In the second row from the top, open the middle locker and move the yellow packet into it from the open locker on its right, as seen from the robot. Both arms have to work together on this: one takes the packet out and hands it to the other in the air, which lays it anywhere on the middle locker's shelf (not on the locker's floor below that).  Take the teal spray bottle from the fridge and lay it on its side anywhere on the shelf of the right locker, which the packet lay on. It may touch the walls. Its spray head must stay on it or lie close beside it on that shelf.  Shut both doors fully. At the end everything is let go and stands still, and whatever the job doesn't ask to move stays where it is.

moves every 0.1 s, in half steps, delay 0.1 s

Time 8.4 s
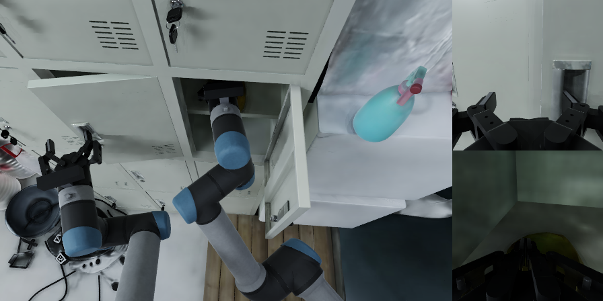C565 R495660382487530594599500513001 L396663338466500594594500534085

R500508502 L507504430500474498500
R500508502 L507504430500474498500
R500508502 L506504446498480498500
R500508502 L502504463498486500500
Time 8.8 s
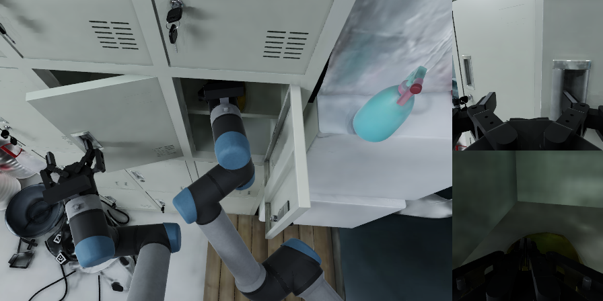C565 R495660382487530594599500513001 L397663330457500590590500543085

R500508502 L499504478500492500500
R500508502 L496504486
R501508504 L493504493
R501508504 L493504495
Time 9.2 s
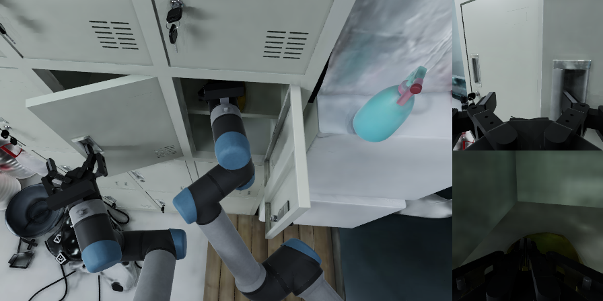C565 R495660382487530594599500513001 L398663327454500589589500546085

R501508504 L493504497
R501508504 L491504497
R498508502 L491504497
R498508502 L491504497
R498508502 L491504497
R498508502 L491504497
R498508502 L491504497
R498508502 L491504497
R498492502 L491504497
R498478502 L491504497
R513470482498506498499 L491504497
R526462461500512500499 L491504497
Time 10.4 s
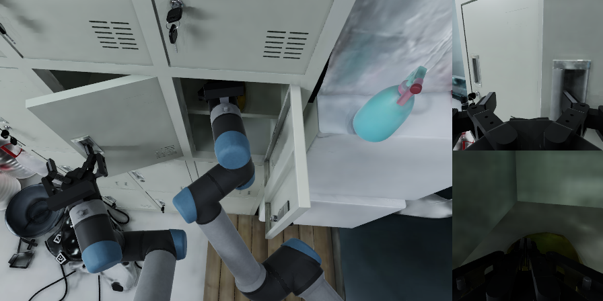C565 R495660383487531594599500513001 L398663326454499589589500546085

R532474457500514500499 L491504497
R530490457502514502499 L491504497
R519506469502510502499 L491504497
R511516478500506502499 L491504497
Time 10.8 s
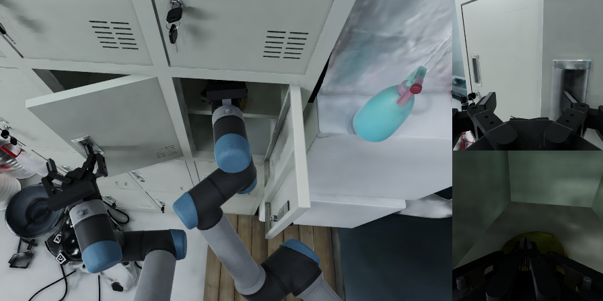C565 R498658379493531595600499508001 L398663326454499589589500546085

R504518487 L491504497
R498516490 L491504497
R497510492 L491504497
R495508495 L491504497
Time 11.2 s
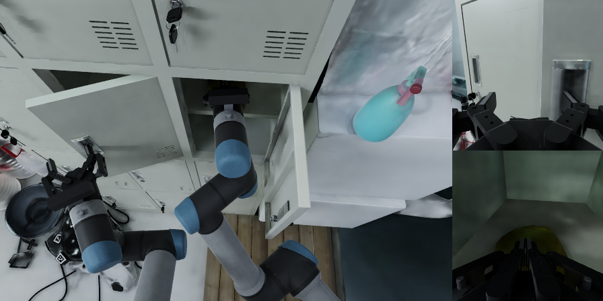C565 R500660378494531595600500506001 L398663326454499589589500546085

R493508497 L491504497
R493508497 L491504497
R491506497 L491504497
R491506497 L491504497
R492506499 L491504497
R492508499 L491504497
R492508499 L491504497
R492508499 L491504497
R492508499 L491504497
R492508499 L491504497
R492506499 L491504497
R493506491 L501502496498500500500
R492506485 L511502494498502500500
R490504475 L520476487498522500500
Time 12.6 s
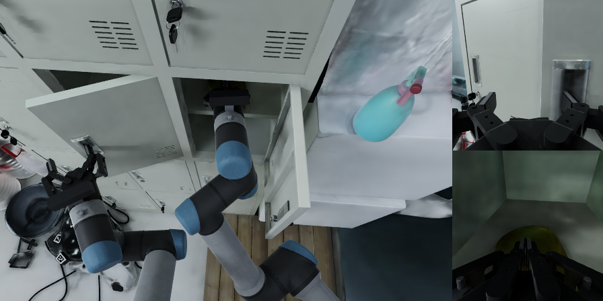C565 R500660377494531595600501506001 L398663326454499589589500546085

R489504469 L529450479498544500500
R488506463 L533400491500568500500
R488506459 L533360503500586500500
R487506455 L533342517500600500500
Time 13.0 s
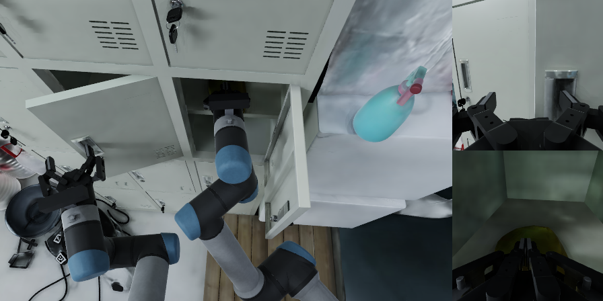C565 R500660374494531595600500506001 L401657325468500595595500532085

R489506455 L534334525500608500500
R489506453 L537356531500612500500
R489506453 L540382534500616500500
R487506454 L544414523500612500500
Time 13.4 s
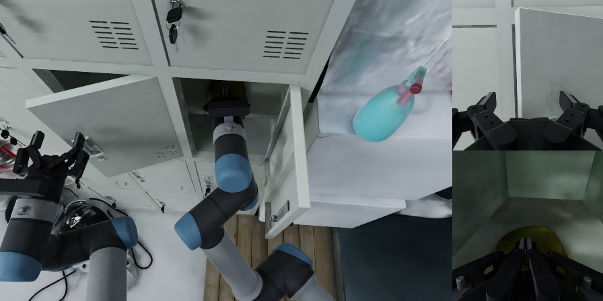C565 R500660369494531595600501506001 L406639329511500599599500489085

R500500500 L500500500500500500500
L500500500500500500500
R499500508 L489516496500478500500
R499500508 L487516494500476500500
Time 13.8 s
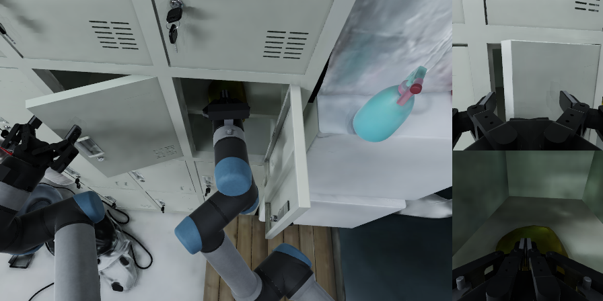C565 R500660368494531595600500506001 L410632332538500592592501462085

R499500504 L491510495500484500500
L495506497500492500500
L498502498
hold
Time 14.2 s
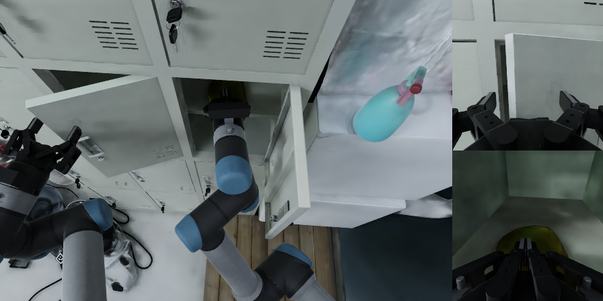C565 R500660369494531595600501506001 L408633331529500596596501471085

hold
hold
hold
hold
hold
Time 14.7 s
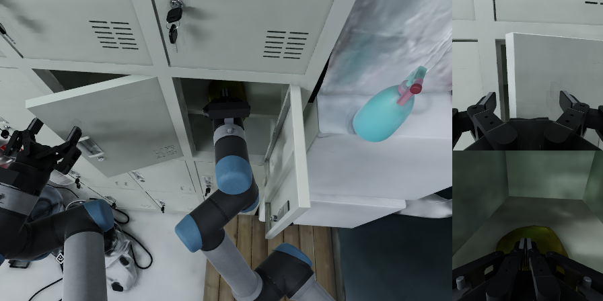C565 R500660369494531595600501506001 L408634331528500596596501472085

hold
hold
hold
L496502501
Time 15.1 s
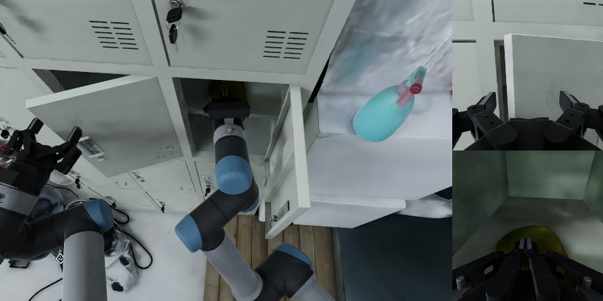C565 R500660369494531595600501506001 L409633331529499596596501471085

L496502501
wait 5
R500482498500502502499 L505490505500516500500
R499466494 L508482511498532500500
R501464467505514534514 L519474505498554498500
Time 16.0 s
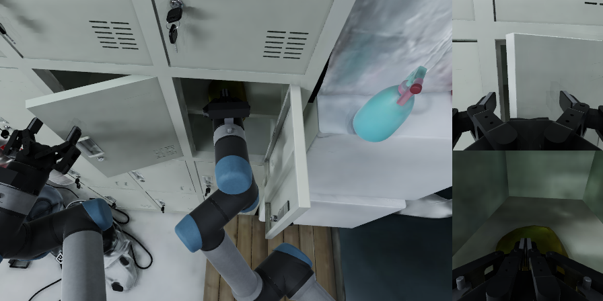C565 R500660369494531595600501506001 L408633331530500595595501470085

R501466441510526565500 L530468499498570498500
R503470417517538593506 L532474483498562498500
R503478400520546612506 L532482469498548500500
R504486394521550622500 L529490451500532500500
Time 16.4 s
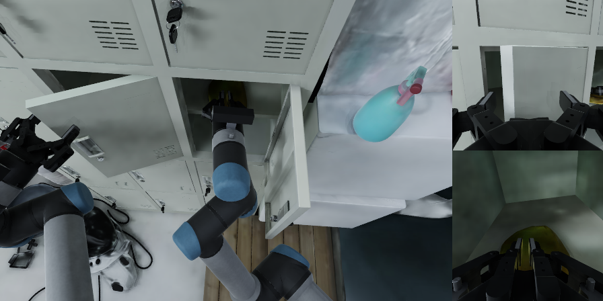C565 R500657364497527596598521497012 L411630332552500585585500448085

R505490390522552628495 L529496439500520500500
R504498394524550630509 L536498419498514500500
R502506398527548631512 L543500402496510503500
R497522417533540632530 L557500384493510505500
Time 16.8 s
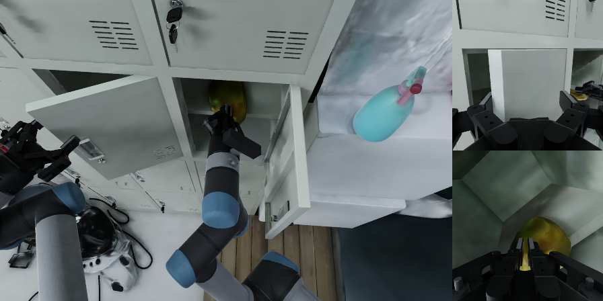C565 R501657352507520598572567482008 L415629325561501579579500439085

R494538434539534632528 L567502372491510507500
R493542453539526617531 L584500365487510510500
R492542465536520602528 L596500361487510510500
R494528475527514571517 L610500365486512512500
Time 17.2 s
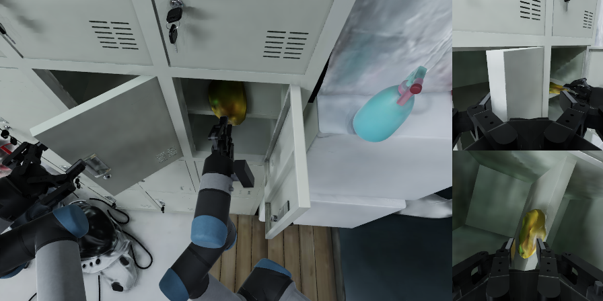C565 R500661344514511598525596486033 L422629311564505577577500436085

R495516483517508546510 L621500370486512512500
R496506486510504527500 L631500382486512512500
R496500490506502513500 L639502391486512512500
R497498492503500508500 L641502407486512512500
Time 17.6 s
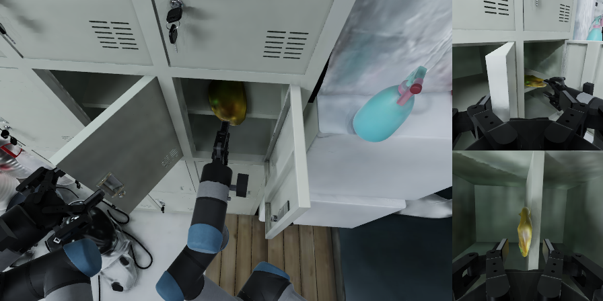C565 R500664342517506598502600494047 L435629296567513574574500433085

R497496494 L641504419488512512500
R497496494 L631504435491510509500
R497496496 L623504448495510507500
R500496498 L608504463496508503500
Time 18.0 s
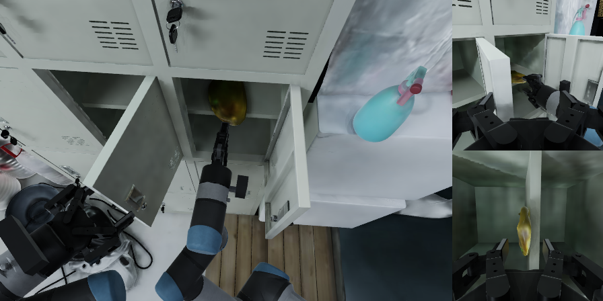C565 R500664342517505598499600495047 L452629286569520570571500430085

L595502473498506502500
L580502479
L571502485500504500500
L551502488
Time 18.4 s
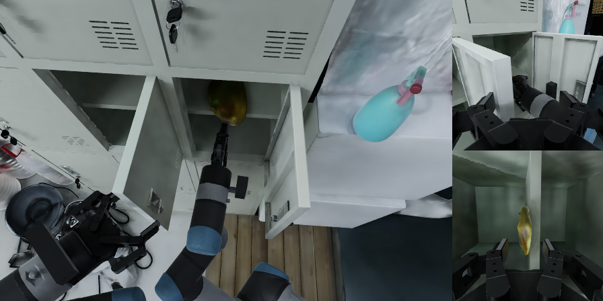C565 R500664341517505598499600495047 L462629283571521568569500428085

L533502493
L519502495
L512502496
L508502497
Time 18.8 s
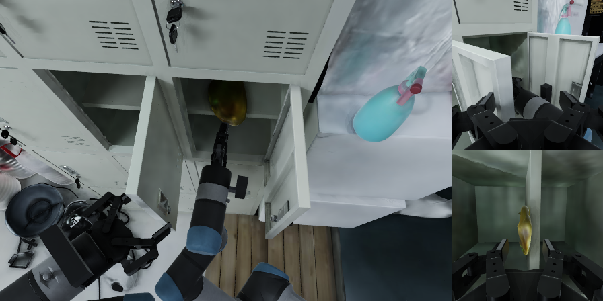C565 R499664341517505598499600495047 L468629282571521567568500427085

L505502495
L503502495
hold
hold
